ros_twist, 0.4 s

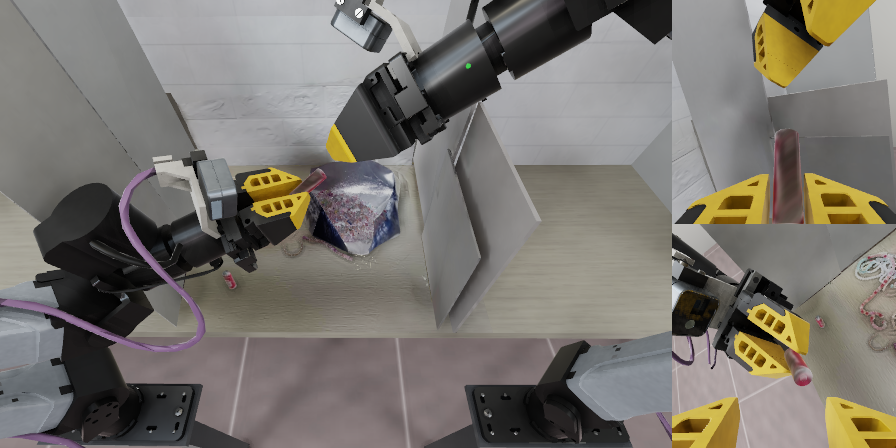R 177 -18 353, 3 78 -62, 84 -36 -41, 39. L 173 38 287, 38 -90 22, -88 -42 -20, 13. Camera -81 -9 549, 62 1 -78, 0 -100 -1

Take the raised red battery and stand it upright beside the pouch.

right_twist: {linear: {x: -0.001, y: 0.001, z: 0.000}, angular: {x: -0.01, y: 0.00, z: 0.01}}
right_gripper: {position: 0.039}
left_twist: {linear: {x: -0.001, y: -0.001, z: 0.000}, angular: {x: 0.00, y: 0.00, z: 0.01}}
left_gripper: {position: 0.000}
